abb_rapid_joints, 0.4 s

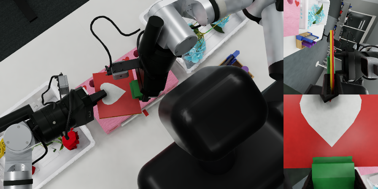R joints -88 -58 55 -119 -101 74 -70, 262 -7 389, -16 45 -88, 85 -39 -36, 56. L joints -36 67 -21 -105 138 62 65, 313 103 408, -8 -95 -29, 25 -30 92, 5. Camera 104 121 1354, 15 -11 -98, -60 -80 0
T_ROB_R: MoveAbsJ [-88.3,-58.1,54.8,-119.1,-100.7,73.7,-69.7], vmax, fine, tool0;
T_ROB_R: g_MoveTo 55.8;
T_ROB_L: MoveAbsJ [-36.2,67.3,-20.6,-104.9,137.8,62.5,65.4], vmax, fine, tool0;
T_ROB_L: g_MoveTo 5.0;

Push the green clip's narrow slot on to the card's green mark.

T_ROB_R: MoveAbsJ [-89.2,-56.4,55.0,-117.5,-100.4,74.0,-69.4], vmax, fine, tool0;
T_ROB_R: g_MoveTo 14.6;
T_ROB_L: g_MoveTo 0.0;
